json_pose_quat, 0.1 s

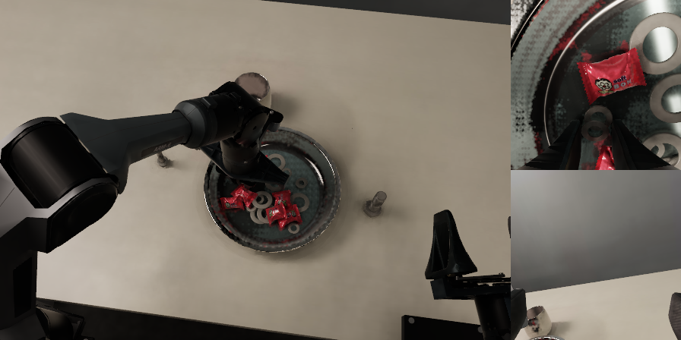R 180 -257 249, 98 20 4, 20 -93 -31, 100. L 302 46 15, 0 1 -100, -33 -94 -1, 22. Camera -13 -19 741, 42 6 -91, 13 -99 0
{"right": {"position": [0.180, -0.257, 0.249], "rotation": [0.184, -0.691, 0.038, -0.698], "gripper": 0.100}, "left": {"position": [0.302, 0.046, 0.015], "rotation": [0.003, -0.986, 0.168, 0.003], "gripper": 0.022}}

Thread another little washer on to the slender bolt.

{"left": {"position": [0.301, 0.047, 0.011], "rotation": [0.004, -0.986, 0.168, 0.003], "gripper": 0.012}}
